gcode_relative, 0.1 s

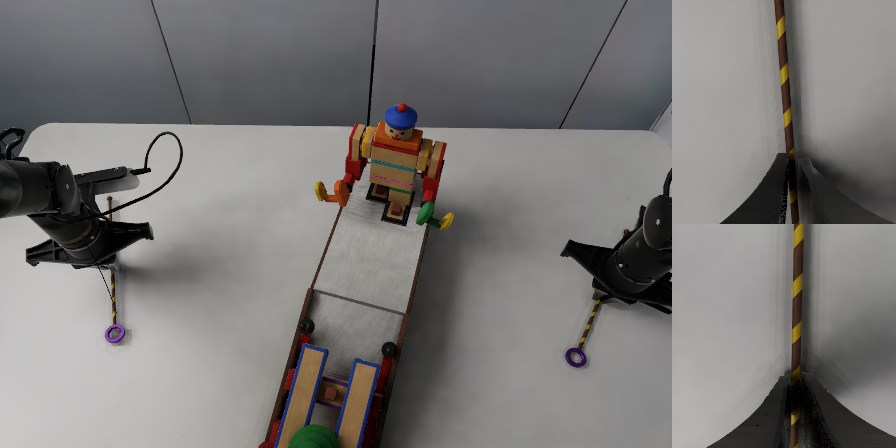R 313 -389 14, 15 -9 -98, -55 -84 0, 4. L 352 356 22, 17 6 -98, 30 -95 0, 3. Camera -35 5 665, 58 1 -81, 1 -100 0

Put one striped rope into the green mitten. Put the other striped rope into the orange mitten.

T1 G91 G1 X0.0 Y0.0 Z0.0 A0.0 B0.0 C0.0 S0.0
T2 G91 G1 X4.9 Y-22.3 Z14.7 A0.3 B-0.4 C-1.6 S0.0
